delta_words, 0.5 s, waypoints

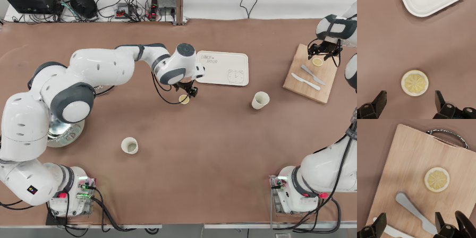R 743 958 712, 4 100 0, 100 -4 -9, 74. L 22 1003 528, -1 100 0, 86 1 -51, 74. Camera 1068, -1 93 36, 100 1 0

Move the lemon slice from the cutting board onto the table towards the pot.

R right 29 down 12 away 26 cw 1 tipleft 2 close 1 L left 2 up 2 near 2 tipaway 0 open 1
